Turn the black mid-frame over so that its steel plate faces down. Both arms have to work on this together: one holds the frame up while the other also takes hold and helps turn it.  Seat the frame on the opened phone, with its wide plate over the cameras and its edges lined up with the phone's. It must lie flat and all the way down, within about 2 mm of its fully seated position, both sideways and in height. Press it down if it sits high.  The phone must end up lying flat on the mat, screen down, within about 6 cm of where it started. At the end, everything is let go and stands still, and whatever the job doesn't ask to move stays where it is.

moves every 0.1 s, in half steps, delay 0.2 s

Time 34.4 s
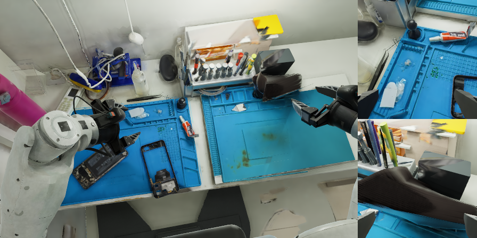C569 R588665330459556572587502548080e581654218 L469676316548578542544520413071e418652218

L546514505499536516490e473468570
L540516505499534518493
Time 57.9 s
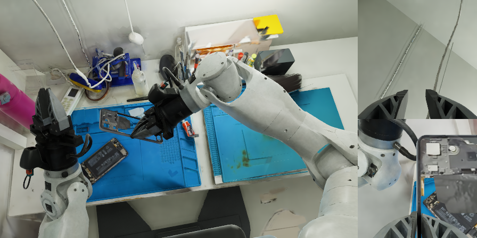C569 R472663301419543461481544588004e585635277 L435621313501430572588466466017e441654188

R476516494510488495498 L488506493496496502500
R476516496510488495498 L486506493496496502500
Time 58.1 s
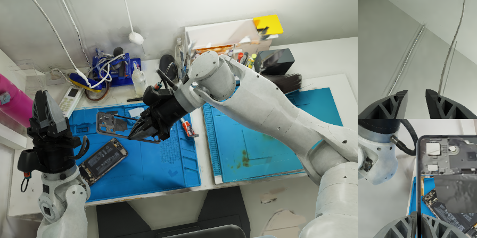C569 R471665301421546459479543588004e583635279 L433622313500431573589466468017e442654187

R480512497510490495498 L488506493496496502500e515498491
R480512497510490495498 L490506493496496502500e517498491
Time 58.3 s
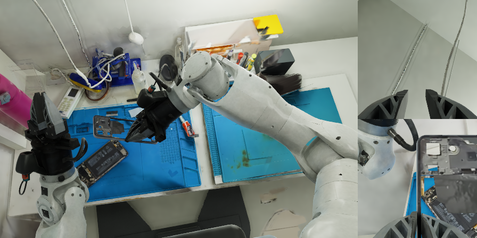C569 R468668300424550457475539589004e580634281 L432623312499433574590466471017e442653186

R480518497510488495498 L488506493498494502500
R476518496510488495498 L486506493496494502500
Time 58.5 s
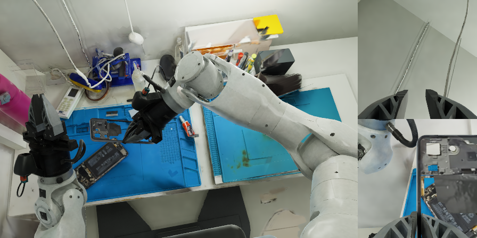C569 R467669299426552457474537589004e578634282 L431623311499434575590467472017e443653185

R476516496512488495498 L487508491496496502500
R482512497510490497498 L490506493
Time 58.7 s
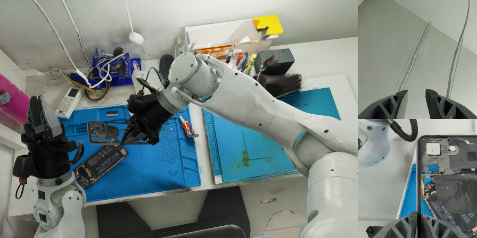C569 R465672299430556455470534589004e575633284 L430624311498435576591467475017e444653184

R482512497508490495498 L490506493496496502500
R480518497511488493498 L488508493496494502500
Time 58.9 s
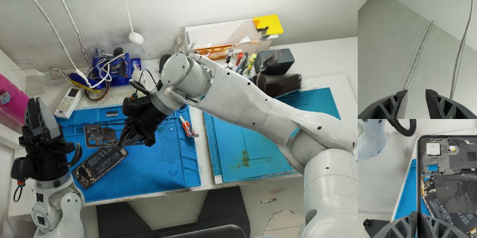C569 R463673298433558455467531589004e572633286 L429625310497436577591467476017e444652183

R476518494512486495498 L488506493496496502500
R476516494512488495498 L488506493496496502500
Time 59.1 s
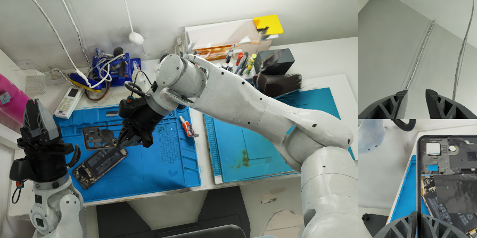C569 R461675298436561454465529589004e570632287 L428626309496437577592468478017e444652182

R484510497510492497498 L492504493
R484512497510490497498 L492506493496498502500
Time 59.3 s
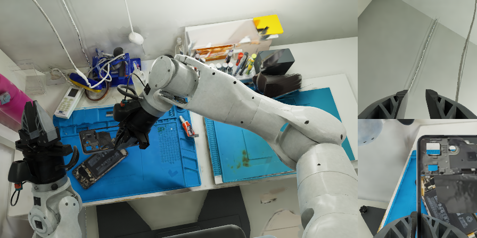C569 R459677297439565454461526588004e567631289 L426626309496438578593468480017e444651181

R482518497512488495498 L490506493496496504500
R478518495513488493498 L488508493496496504500
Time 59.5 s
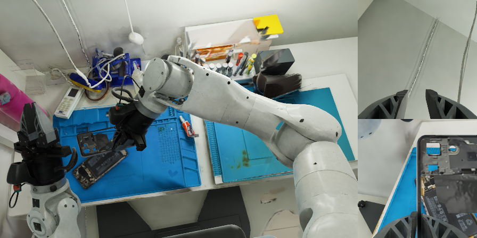C569 R458679297441567455459524588004e565631290 L426627308495439579593468481017e444651180

R478518495512488495498 L487508491496496502500
R484512497508492497498 L490504493
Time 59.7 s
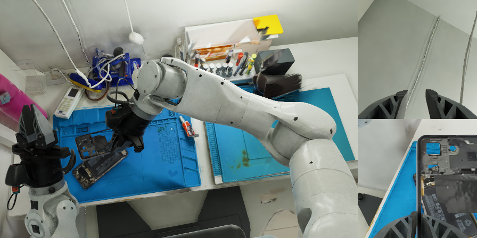C569 R456681296445570455456521587004e562630291 L425628307495440580594469483017e444650179

R484512497510492497498 L492504495496498502500
R482518497512488495498 L492506495494496504500
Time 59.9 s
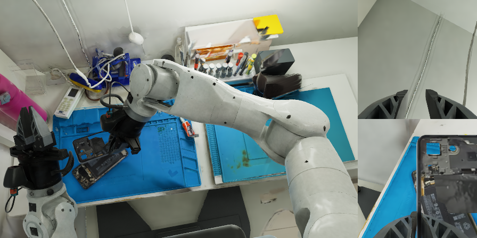C569 R454683296447573456453518586004e559630292 L423629307494441581594469484017e444649178

R480520495512488495498 L491508491494496504500e511494491
R480518497514488495498 L489508491496496502500
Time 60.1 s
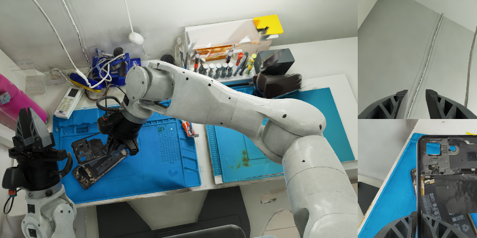C569 R454684296449574457451517586004e558629292 L423629306494442581594470485017e444649178

R484512497510492497498 L490506493
R484514497510492497498 L492506495496498502500
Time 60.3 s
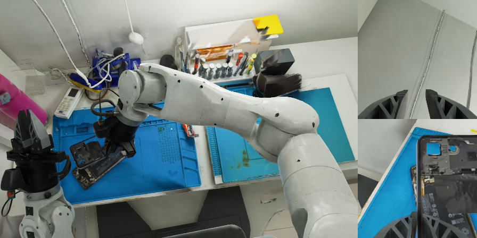C569 R451687295453578458447513584004e554629293 L422630305494444583595471488017e445648177

R484520499512490495498 L490508493496498502500
R482520495512488495498 L491508491496496502500
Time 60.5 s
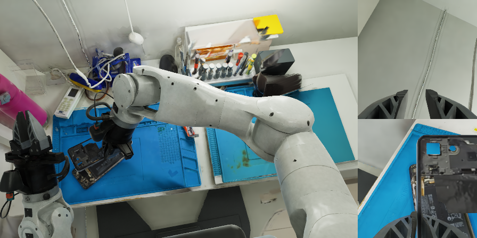C569 R450688294455580460445511583004e552628293 L421631305493445583595471489017e445648176

R482516497510490497498 L490508493496496502500
R484516497510492497498 L490506493496498502500
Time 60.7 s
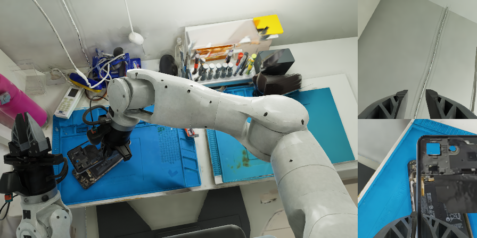C569 R449691294458582461442509581004e549628293 L420632304493447584595472490017e445647175

R488510499508494497498 L494502496
R490510499506496498498 L494502496498498502500
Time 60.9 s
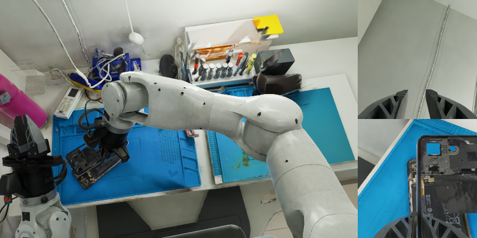C569 R447692294460584463439507579004e546627294 L419633304492448585596472492017e445647174

R492512501504496498498 L494504496
R494516500504496498498 L494504496496498502500
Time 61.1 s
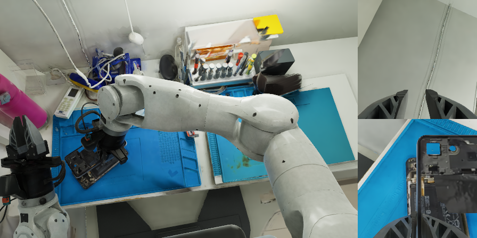C569 R446694293462585464438505578004e545627294 L418633303492448585596473492017e445646174

R494514498504496498498 L494506496
R494512498504498498498 L496504496498498502500
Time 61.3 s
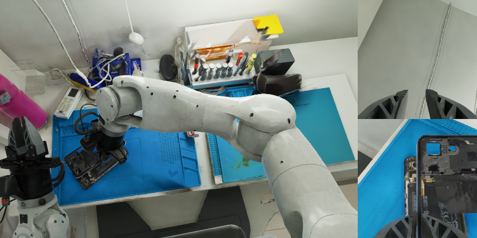C569 R445695293463586465437504578004e544627293 L418633303492449586596473493017e445646173

R494512500504498498498 L496504496
R494512500504498498498 L494504496498498500500
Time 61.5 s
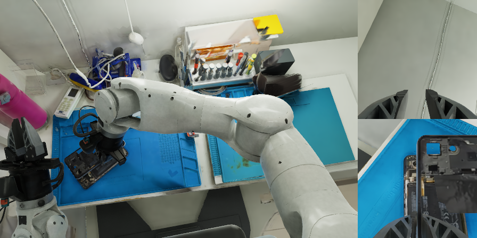C569 R445696293463586465436504577004e543627293 L417634303492450586596474494017e445646173

R494512498504498498498 L494504498
R496510498 L496502498498498500500
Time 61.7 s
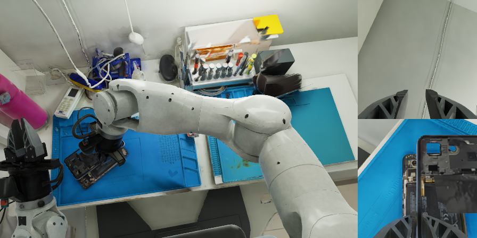C569 R444697293464587466436503577004e542627293 L417634302492451587596474495017e445646173

R496510498502496498498 L496502498
R496512500 L496502496498500502500
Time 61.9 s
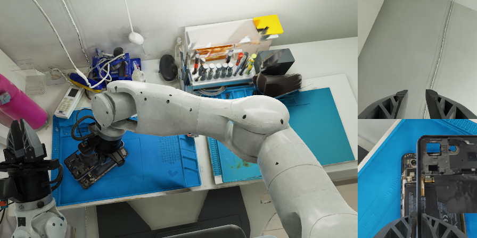C569 R444698293465588467435502576004e541627293 L416635302491451587596474495017e445645172

R496510500504498498498 L496504496
R496510500 L496502498498498502500
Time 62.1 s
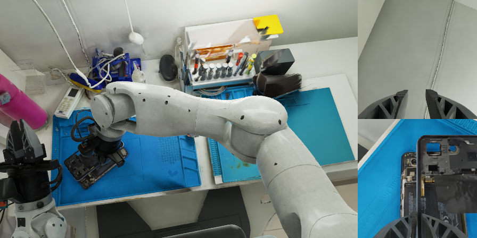C569 R444699293465588467434502575004e540627293 L416635302491452587597474496017e445645172

R496510498504496500498 L496502498
R496510498 L496502498
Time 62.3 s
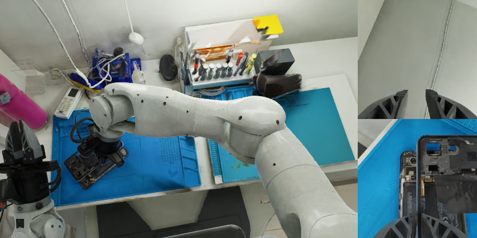C569 R443700293466588468434502575004e539627293 L416635301491452587597475496017e445645172

R496510500502498498498 L496504498498500500500
R496508500 L496504498
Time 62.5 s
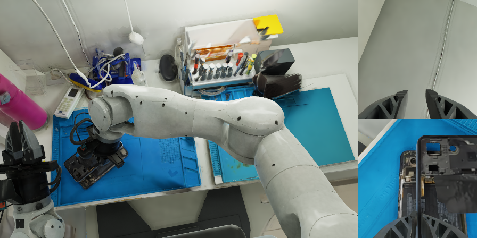C569 R443701293466589469433501574004e539627292 L416635301491453588597476497017e445645171

R498504498
hold
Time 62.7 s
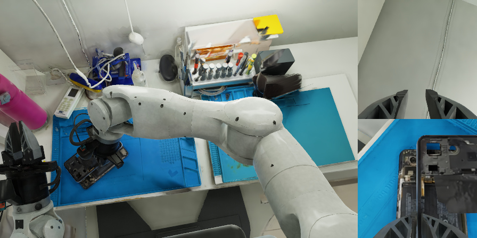C569 R442702293466589469433501574004e538627292 L415636301491453588597476497017e445644171

hold
hold
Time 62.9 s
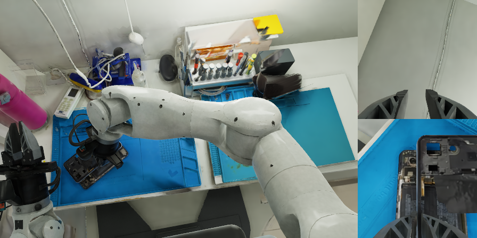C569 R442702292467589469433501574004e538628292 L415636301491454588597476497017e445644171

R502504498
R504504494
R507506492
R506506494
R506506494
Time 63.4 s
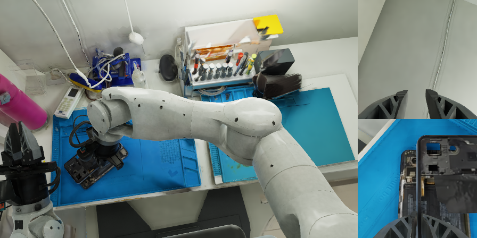C569 R443702292467589469433501574004e538628292 L415636301491454588597475497017e445644171

R506504494500502498498
R506504494
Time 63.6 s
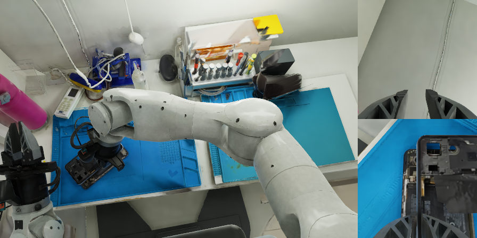C569 R443703291467589469433501574004e539628292 L415636301491454588597475497017e445644171

R506504494
R506506494
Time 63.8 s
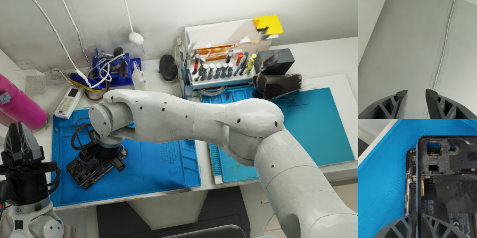C569 R444703290467589469433501574004e539628292 L415636301491454588597475497017e445644171

R506508494
R506506494
